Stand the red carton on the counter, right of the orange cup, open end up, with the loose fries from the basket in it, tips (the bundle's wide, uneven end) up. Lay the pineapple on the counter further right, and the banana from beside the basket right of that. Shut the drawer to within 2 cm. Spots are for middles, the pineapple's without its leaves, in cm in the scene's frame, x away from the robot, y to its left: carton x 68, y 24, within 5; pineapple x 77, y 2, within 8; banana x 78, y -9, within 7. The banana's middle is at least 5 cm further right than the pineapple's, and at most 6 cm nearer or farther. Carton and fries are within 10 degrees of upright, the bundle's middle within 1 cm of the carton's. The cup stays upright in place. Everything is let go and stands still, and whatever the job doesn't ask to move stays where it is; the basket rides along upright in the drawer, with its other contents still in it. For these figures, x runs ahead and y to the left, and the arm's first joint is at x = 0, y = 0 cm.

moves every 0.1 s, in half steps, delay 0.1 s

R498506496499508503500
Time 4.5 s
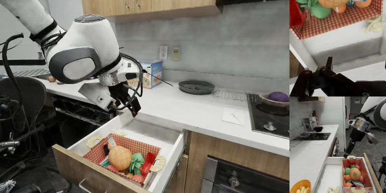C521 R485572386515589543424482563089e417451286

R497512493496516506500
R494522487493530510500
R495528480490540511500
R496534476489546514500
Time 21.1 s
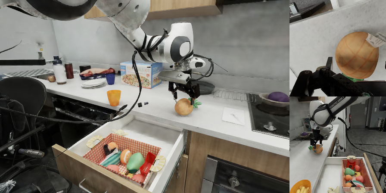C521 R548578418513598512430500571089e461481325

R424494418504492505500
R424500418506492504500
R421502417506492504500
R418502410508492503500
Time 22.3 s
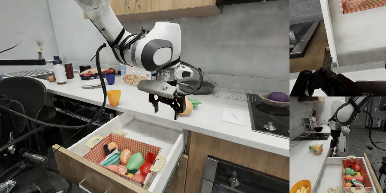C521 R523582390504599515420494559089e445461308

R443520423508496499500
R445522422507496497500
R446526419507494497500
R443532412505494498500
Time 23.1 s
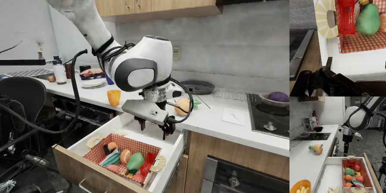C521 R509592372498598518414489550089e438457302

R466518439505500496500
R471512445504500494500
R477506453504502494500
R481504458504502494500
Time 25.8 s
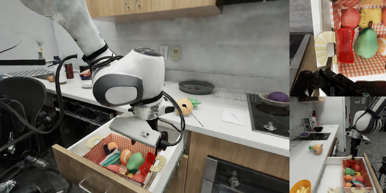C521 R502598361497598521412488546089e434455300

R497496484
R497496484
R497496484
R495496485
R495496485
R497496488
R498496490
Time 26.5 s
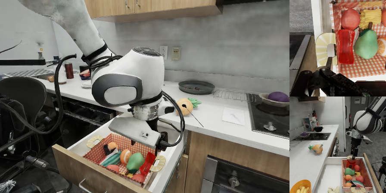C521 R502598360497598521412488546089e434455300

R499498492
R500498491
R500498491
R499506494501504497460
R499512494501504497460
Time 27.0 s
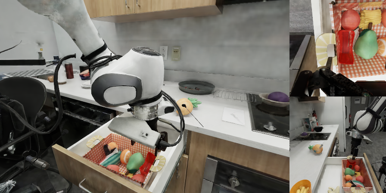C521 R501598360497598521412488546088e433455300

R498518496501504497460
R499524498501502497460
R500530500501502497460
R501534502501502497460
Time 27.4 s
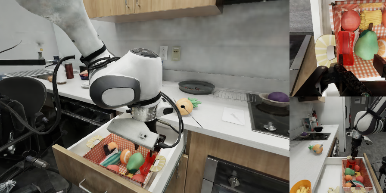C521 R501599360498598521412488546051e434455300

R501534502502502499468
R501534502502502499478
R502538504502502499487
R502540505
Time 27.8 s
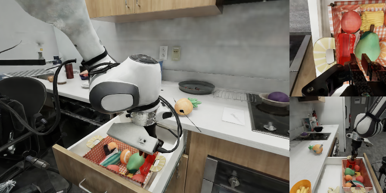C521 R501602360498598521412488546015e436456301

R503546507
R504550509
R506540508
R508538512
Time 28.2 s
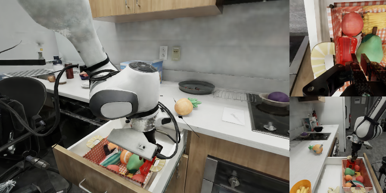C521 R500607360498598521412489546014e440458303

R508534514
R508532514
R508528514
R508528512
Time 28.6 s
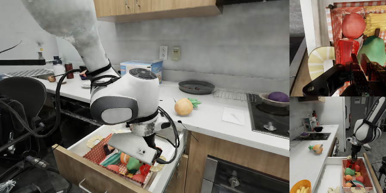C521 R500611361498598521412488546014e444459304

R509528511
R509530511
R509528511
R508524512
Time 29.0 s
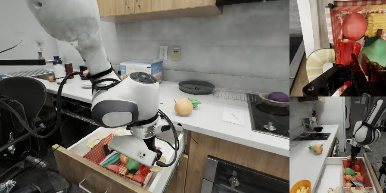C521 R500613361498598521412488546014e446461305

R507518510
R507512510
R508510507
R508510507
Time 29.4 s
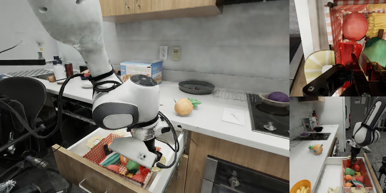C521 R500615362498598521412488546014e448462306

R508510507
R507510506
R507510506
R507510506
R507510506
R507510506
R505510506
R504508505
R503504501
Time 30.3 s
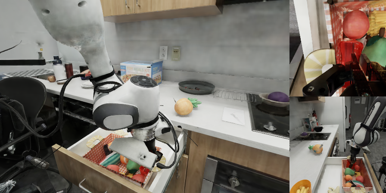C521 R501615363499598522412488547014e448462306

hold
hold
hold
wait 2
R502500499500500500486
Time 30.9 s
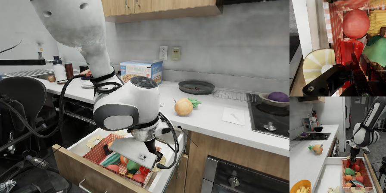C521 R501616363499598522412488547014e449462307

R502500499500500500486
R502500499500500500489
hold
hold
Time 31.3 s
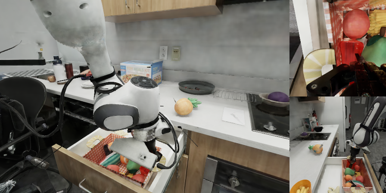C521 R501616363499598522412488547001e449462307

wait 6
R497484497
R495468494
R492452493
R489438490
R483428488
R476426485
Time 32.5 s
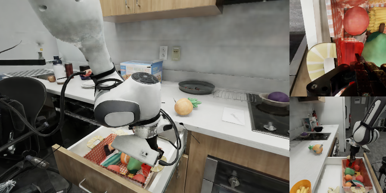C521 R503612363500597522412489547001e446461305

R467418484
R460412485
R458416486
R461422487495504502499
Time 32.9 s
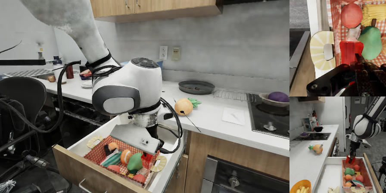C521 R502602364499597523411489545001e438457302

R464446483495506502499
R469468481495506502499
R475484478495504502499
R477492478493504503499
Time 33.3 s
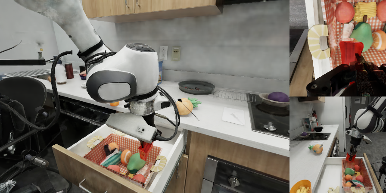C521 R500595364500597524412489545001e431454299

R478494481495504502499
R479494483495504502499
R479492483495504502499
R480492485495504502499
R480492485495504502499
R480492485495504502499
R482492484495504502499
R482492484495504502499
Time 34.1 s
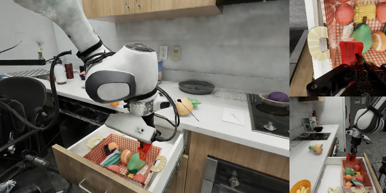C521 R500595364500597524412489545001e430454299

R483492486495504502499
R485492487496504502499
R485494487
R486494489
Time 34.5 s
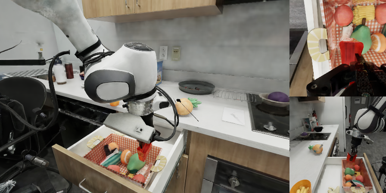C521 R499595363499597523412489546001e430454299

R486494489
R489494490
R489494490
R489494490
R487494491
R487494491
R490494492
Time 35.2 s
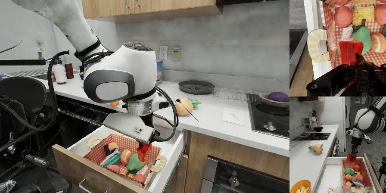C521 R499595363499597523412489546001e429453299

R490494493
R490494493
R490496493
R490496493
R490484516493510503499
R489470540491518504499
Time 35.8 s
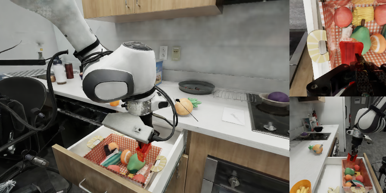C521 R498594363500597522412489547001e428453299

R491456563489524505499
R492448580490528507499
R495446586490530507499
R498460564492524506499
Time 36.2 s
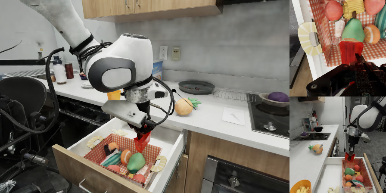C521 R497589371500598518418490556001e427453299

R498464564490526507499
R498468569490528507499
R500466583488530508499
R500476572490524507499
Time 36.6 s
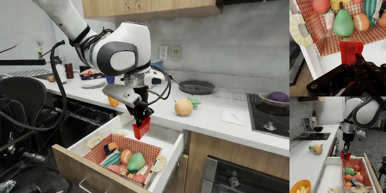C521 R496582380500599514426491567001e427453300

R502482578490524507499
R505486583489528509499
R505486594487532510499
R506492581491526509499
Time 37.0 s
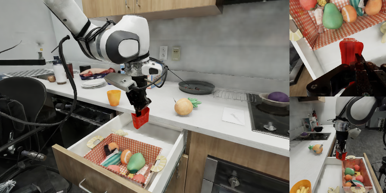C521 R495577391499600510435492576001e430455304

R508498586490526507499
R510502590488528508499
R508502600486530508499
R507504584488524508499
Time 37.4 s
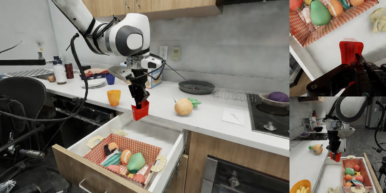C521 R495574402498600506446494584001e435458309

R511510587488526508499
R514512590488528508499
R515514601488530508499
R514514584489524505499
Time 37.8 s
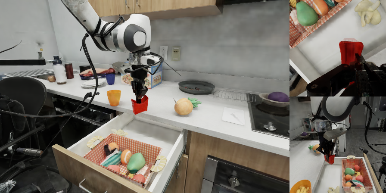C521 R495573414495600502457496590001e441463317

R515516587487526506499
R515516592487528506499
R516514603487532506499
R514514586489526505499
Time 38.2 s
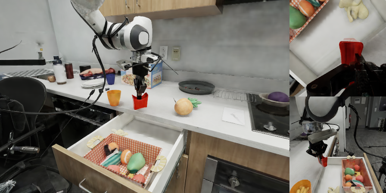C521 R495574426493600498468499595001e446470326

R515518587489526505499
R516518585489526505499
R518518584489526505499
R516518565491520504499
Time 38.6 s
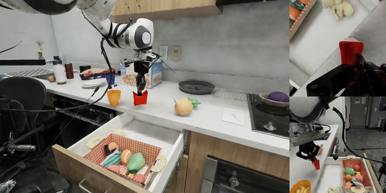C521 R495574437490599495479503598001e449479335

R516526554493516503499
R514532546493514503499
R514528535495512502499
R512532527496510500499
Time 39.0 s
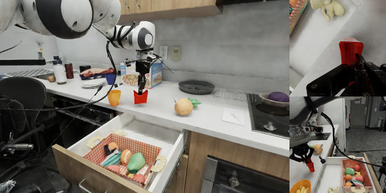C521 R496576444488599493485505599001e451489342

R510532522496508500499
R509530516496506500499
R508524512496506500499
R509524509497506499499
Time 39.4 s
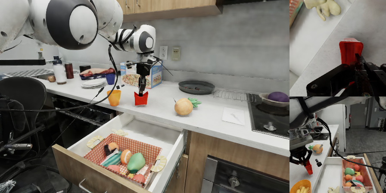C521 R496579447487599493487506599001e452494345

R508524507
R507526506
R507526506
R508522507
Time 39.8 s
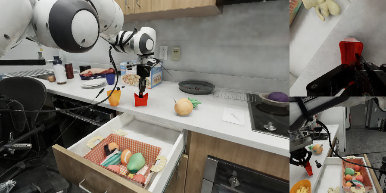C521 R496581447487599492487506599001e452495346

R508518507
R509514509
R509514509
R509514509
R509514509
R510514508
R510514508
R510514508
R509514509
R509514509
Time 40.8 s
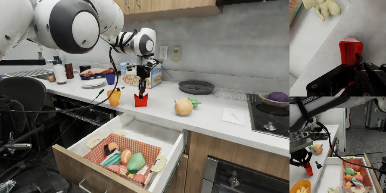C521 R496582447487599492488507599001e452496347

R508512507
R505510506
R503510503
R502510499
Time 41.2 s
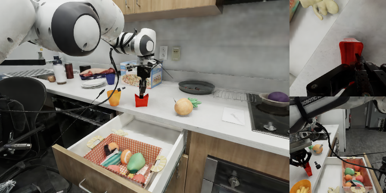C521 R497583448488599492489507599001e452497347

R501510497
R501510497
R501510497
R501510497498500501521
R501510497498500501521
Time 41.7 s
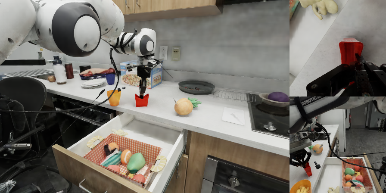C521 R497583448488599492489506599002e452497347

R501510497498500501519
R499504498498500501509
hold
R499496498
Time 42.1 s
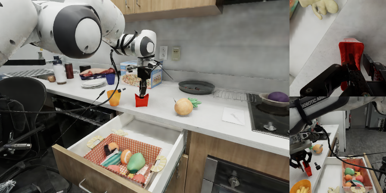C521 R497584448487599492489507599022e452498348

R498496496
R498498496
R499498494
R499498494
R498498495
R500482496
R501468497
R503456497
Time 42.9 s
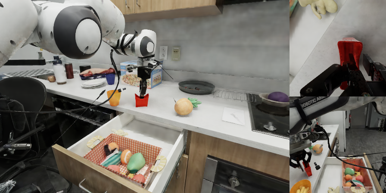C521 R498583449488599492490506599022e452499348

R503448497
R504442489
R503436481
R494450452496502502500
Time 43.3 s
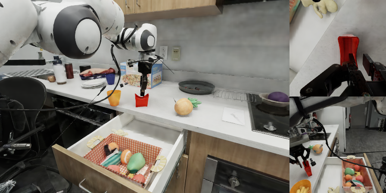C521 R499577449488599492490506599022e452498348

R485464423495506502500
R475476406493508503500
R469490391495510502500
R462498381495512502500
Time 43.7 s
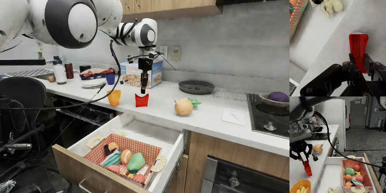C521 R500572443489599490492509599022e451492344

R456506373495514502500
R458504396496512502500
R457504394498512501500
R453506392498512501500
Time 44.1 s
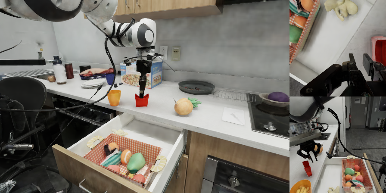C521 R497574431490599487497512599022e448480337

R453508381498514501500
R458504403499512503500
R459506400499512503500
R458512398498512501500
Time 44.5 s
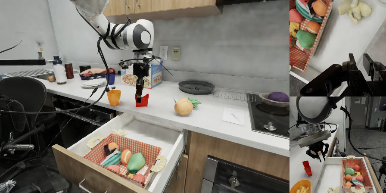C521 R495575420490598485502515599022e445472330

R456518388498514501500
R459514409500512500500
R460518406501512502500
R459522404500512500500
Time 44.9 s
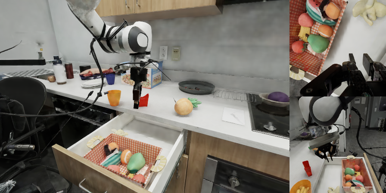C521 R492578409490598483507518598022e441467324

R459530394498514501500
R463522413500512500500
R465526413500512500500
R464532411500514500500
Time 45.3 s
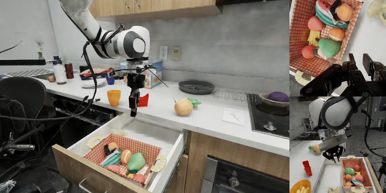C521 R489583398490598481512520597022e439463320

R464540400500514500500
R467530418500512500500
R469534417500512500500
R468538415499512498500
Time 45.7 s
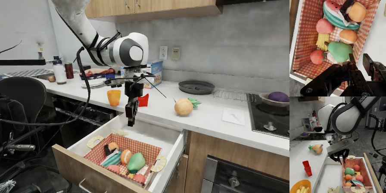C521 R487589388489597480518522596022e437461317

R467546407499514498500
R472534423499510498500
R473538420499510498500
R473540420498510496500
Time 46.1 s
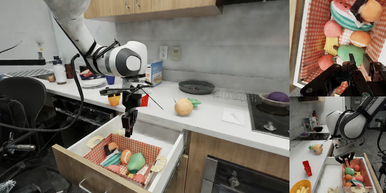C521 R485596380488597479523523594022e437460315

R473544416498510496500
R476534427498508496500
R477532440498506496500
R480530450
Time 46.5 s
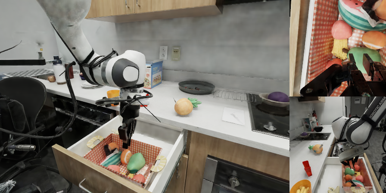C521 R484603372488597478527525593022e437460315

R480530456
R480532461
R483528466
R484526470
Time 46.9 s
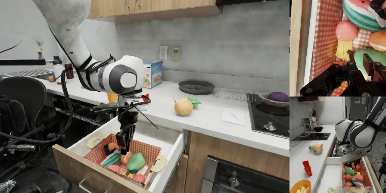C521 R482607368489597477529525593022e437460315

R486526473
R487526475
R487526475
R487526475
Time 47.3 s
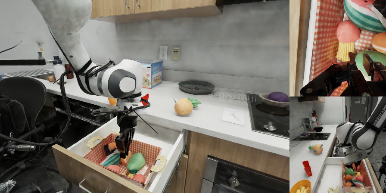C521 R482610367489597477529525593022e438461316

R487520477
R488514479
R488508479
R488506479
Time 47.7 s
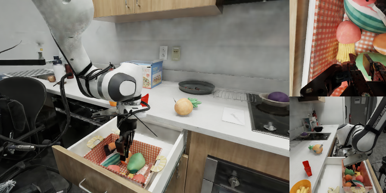C521 R482612367489597477529525593022e439462317

R490504483
R493502484
R493500485
R493500485
R493500485
R493500485
R493500485
R494498487
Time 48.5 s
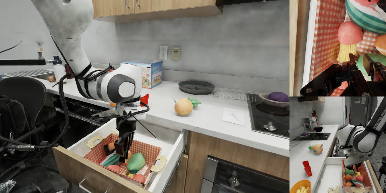C521 R481613366489597477529525592022e439462317

R493496490
R496494495
R495492498
R497492499
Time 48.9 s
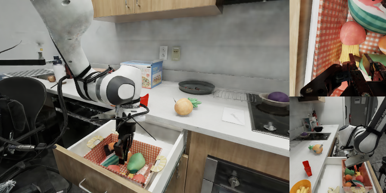C521 R481614364489597477529525592022e439462317

R497492499
R497492497
R497492497
R497492497
R497492499
R497490499
R497492499
R497492499
R497494497
R497494499
